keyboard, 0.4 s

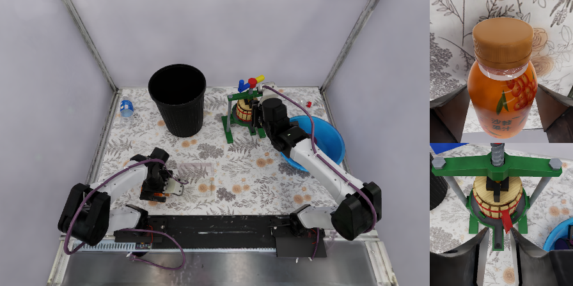R 156 694 548, -16 38 91, 98 -1 18, 29. L -270 935 332, 1 100 -1, -14 0 -99, 80. Camera 961, -1 86 51, 100 1 0

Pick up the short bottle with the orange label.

L> x53
